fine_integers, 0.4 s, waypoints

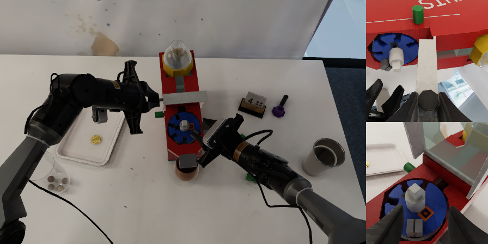R 359 -69 195, 66 65 -38, 74 -64 19, 42. L 384 57 288, 42 -53 -73, 90 12 43, 19. Camera -5 -18 854, 50 0 -86, 2 -100 1
35873,-6927,19507,-20920,-11277,-15320,4186,38377,5652,28835,17097,16824,-1034,1894

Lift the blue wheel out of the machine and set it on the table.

35071,-6515,19475,-20675,-11368,-15152,4180,38355,5650,28823,17136,16854,-1116,1292
